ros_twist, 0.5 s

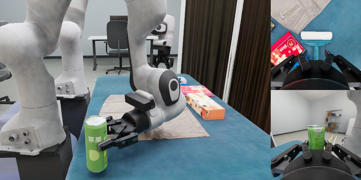R 207 -414 100, -81 -59 -9, -59 81 3, 54. L 508 363 101, -10 -9 -99, -75 67 1, 68. Camera 285 -919 408, 5 95 -31, 100 -5 0

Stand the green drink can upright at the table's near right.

right_twist: {linear: {x: 0.000, y: 0.000, z: -0.001}, angular: {x: 0.00, y: 0.01, z: 0.00}}
right_gripper: {position: 0.014}
left_twist: {linear: {x: -0.001, y: 0.000, z: 0.000}, angular: {x: 0.00, y: 0.00, z: 0.00}}
left_gripper: {position: 0.069}
